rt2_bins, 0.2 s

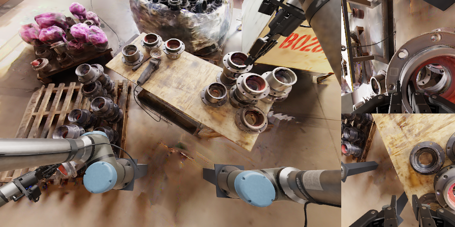R 469 -280 382, -23 31 -92, 53 -75 -39, 30. L 42 660 26, 66 -38 -65, -57 33 -76, 14. Camera 71 7 762, 38 5 -92, 6 -100 -3

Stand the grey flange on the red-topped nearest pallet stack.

0 128 128 128 128 128 128 167 127 125 125 128 128 128 255
